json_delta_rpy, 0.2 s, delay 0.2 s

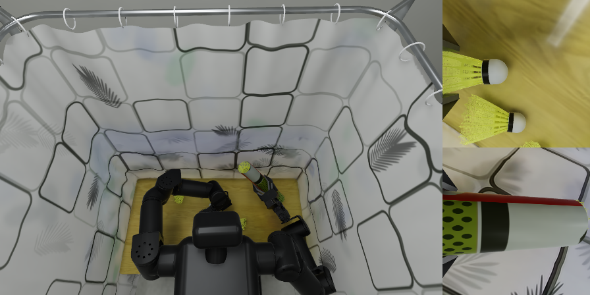R 419 -224 216, 88 48 6, 39 -78 49, 66. L 382 -9 44, 45 5 -89, 74 53 40, 48. Camera -120 -19 1436, 52 0 -85, -2 -100 -1

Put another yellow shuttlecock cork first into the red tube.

{"right": {"grip": 0.23}, "left": {"position": {"x": -0.1, "y": 0.3, "z": -0.1}, "grip": 0.25}}
